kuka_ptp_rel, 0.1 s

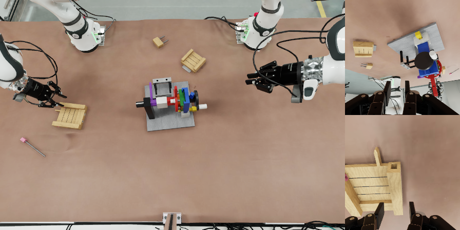R joints 1 9 -17 -144 49 136 43, 434 -556 81, 5 47 -88, -99 14 2, 45. L joints 0 0 -3 -126 -49 99 -47, 447 322 300, -26 -73 -63, 92 -39 8, 27. Camera 827 30 932, -34 -2 -94, 0 100 -2

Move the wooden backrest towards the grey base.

R: PTP_REL {A1 0.03, A2 -0.05, A3 0.04, A4 -0.09, A5 0.24, A6 0.16, A7 -0.23}
R: GRIP(44.8)
L: GRIP(26.5)
